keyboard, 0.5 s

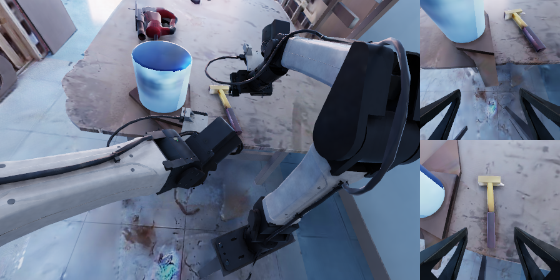R 176 379 523, -14 85 51, 97 0 25, 79. L 18 425 310, -3 67 74, 100 4 1, 98. Camera 522, 14 77 63, 98 -18 0

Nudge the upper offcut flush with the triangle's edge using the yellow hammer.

esc
